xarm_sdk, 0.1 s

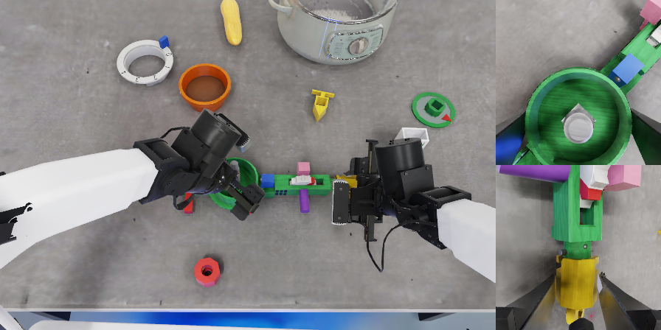R 325 -187 28, 51 23 -83, 85 1 52, 34. L 318 24 49, 37 -34 -86, -68 -74 0, 84. Camera 4 -1 706, 46 0 -89, 3 -100 2
right.set_servo_cartesian([324.9, -187.2, 27.8, 147.6, -11.3, 97.6])
right.set_gripper_position(327)
left.set_servo_cartesian([318.4, 23.8, 49.1, -179.9, -30.1, -42.5])
left.set_gripper_position(805)

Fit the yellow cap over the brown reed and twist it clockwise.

right.set_servo_cartesian([322.9, -172.7, 27.7, 147.4, -13.0, 98.4])
right.set_gripper_position(0)
left.set_servo_cartesian([318.4, 23.9, 49.1, -179.9, -30.1, -42.5])
left.set_gripper_position(418)
